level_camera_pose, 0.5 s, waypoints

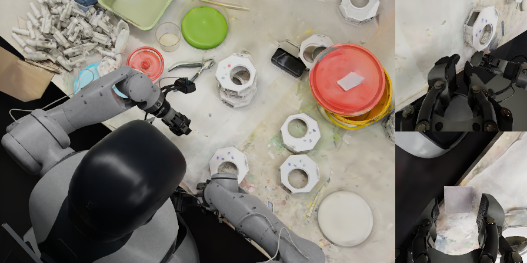R 23 1848 148, -21 98 0, 0 0 100, 61. L -34 1752 346, 58 72 -38, 56 -69 -46, 6. Camera 1858, 0 98 19, 100 0 0
R506962287479598500500500600061 L491938337558572462556431454006

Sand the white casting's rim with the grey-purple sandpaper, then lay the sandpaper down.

R506961287479598500500501600055 L491938337558572462556431454007
